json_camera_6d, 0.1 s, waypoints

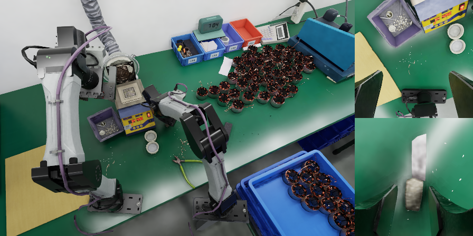R -34 6 977, 28 3 96, 84 48 -25, 41. L -256 -68 678, -1 6 100, 100 5 0, 87. Camera 852, 2 -53 -85
{"right": {"position": [-0.034, 0.006, 0.977], "rotation": [0.469, -0.876, -0.109, 0.839, 0.481, -0.255], "gripper": 0.041}, "left": {"position": [-0.256, -0.068, 0.678], "rotation": [0.054, -0.997, 0.063, 0.999, 0.054, 0.002], "gripper": 0.087}}

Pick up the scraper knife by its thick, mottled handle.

{"right": {"position": [-0.031, 0.015, 0.984], "rotation": [0.459, -0.884, -0.090, 0.840, 0.464, -0.281], "gripper": 0.041}, "left": {"position": [-0.256, -0.068, 0.678], "rotation": [0.054, -0.997, 0.063, 0.999, 0.054, 0.001], "gripper": 0.087}}
